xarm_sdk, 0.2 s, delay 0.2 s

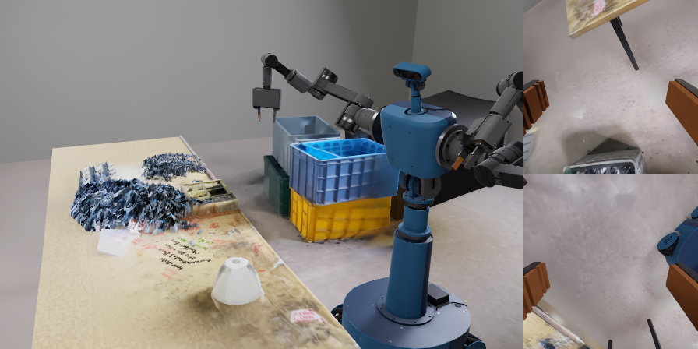R 326 -715 228, 0 0 -100, -68 73 0, 68. L 372 487 361, 67 0 -74, -38 -86 -35, 68. Base. Camera 1495 1381 815, -45 -83 -34, -88 48 0
right.set_servo_cartesian([325.9, -714.7, 228.1, 180.0, -0.2, -137.0])
right.set_gripper_position(850)
left.set_servo_cartesian([371.5, 487.5, 361.3, -155.1, -35.1, -39.0])
left.set_gripper_position(850)
base.move(0.0, 0.0, 0.0)

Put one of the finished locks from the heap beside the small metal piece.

right.set_servo_cartesian([325.9, -714.8, 228.1, 180.1, -0.1, -136.9])
base.move(19.5, -4.2, 2.1)
